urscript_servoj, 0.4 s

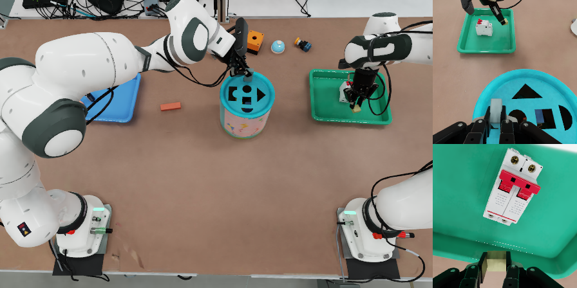R joints 3 20 -3 -123 -5 118 -12, 445 -548 72, -41 -11 -91, 26 -97 0, 29. L joints -52 27 6 -95 -50 138 80, 477 -86 250, -6 -62 -78, -100 8 2, 15. Camera -98 3 1024, 36 2 -93, 1 -100 -2
servoj([0.0480, 0.3438, -0.0512, -2.1464, -0.0788, 2.0662, -0.2014]) # right
rq_move(172) # right
servoj([-0.9085, 0.4715, 0.1030, -1.6536, -0.8652, 2.4121, 1.4003]) # left
rq_move(211) # left

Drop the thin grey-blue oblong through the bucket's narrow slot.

rq_move(255) # right
servoj([-0.8934, 0.4941, 0.0821, -1.6446, -0.8897, 2.4372, 1.4281]) # left
rq_move(255) # left
